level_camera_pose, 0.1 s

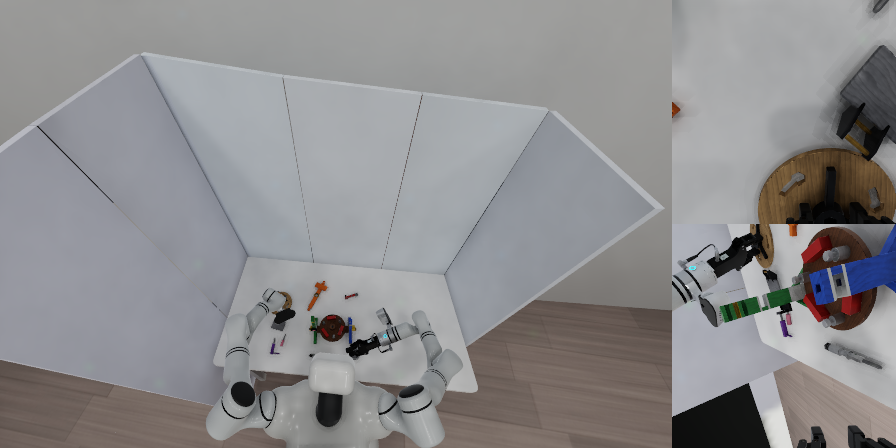R 39 1188 270, -90 37 -24, 42 87 -25, 28. L -326 1312 539, -14 94 31, -91 0 -41, 39. Camera 1334, -1 77 63, 100 2 0
R510797317410537476542587475028 L419828385486594531409500459039

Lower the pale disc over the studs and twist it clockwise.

R510797317410537476542587475027 L419828385486594531409499459000
